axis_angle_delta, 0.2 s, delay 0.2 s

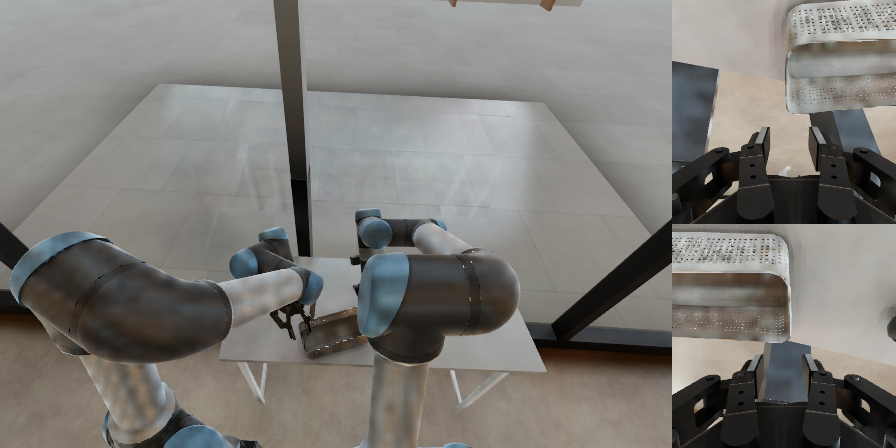R 415 -122 118, -64 -16 -75, 32 -94 -7, 34. L 330 102 118, -59 -30 -75, 35 -93 9, 34. Camera -68 2 1003, 68 2 -73, 5 -100 3

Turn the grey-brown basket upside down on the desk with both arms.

right position: 0.0 0.2 -0.5; rotation: -0.03 0.59 0.81 1.3; gripper: 3.4
left position: -0.3 -0.1 -0.6; rotation: -0.02 0.79 0.61 1.6; gripper: 3.4
